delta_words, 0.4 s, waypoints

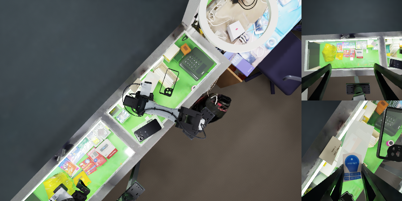R -34 1268 95, 7 89 44, 99 -1 -14, 43. L -365 1010 -372, -36 87 35, 71 1 71, 98. Camera 1321, 0 100 4, 100 0 0

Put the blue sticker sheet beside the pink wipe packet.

R left 52 up 11 near 63 ccw 24 close 12 L right 0 open 1
